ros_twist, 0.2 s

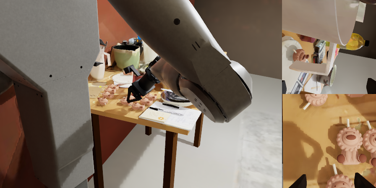R 322 -66 56, -9 64 -77, 99 13 0, 52. L 451 243 170, 94 -1 -35, 35 2 94, 89. Camera -379 -664 475, 72 57 -40, 62 -78 1

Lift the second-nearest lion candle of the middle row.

right_twist: {linear: {x: 0.000, y: 0.063, z: -0.044}, angular: {x: -0.01, y: 0.01, z: 0.00}}
right_gripper: {position: 0.053}
left_twist: {linear: {x: 0.000, y: 0.000, z: 0.000}, angular: {x: 0.00, y: 0.00, z: 0.00}}
left_gripper: {position: 0.089}
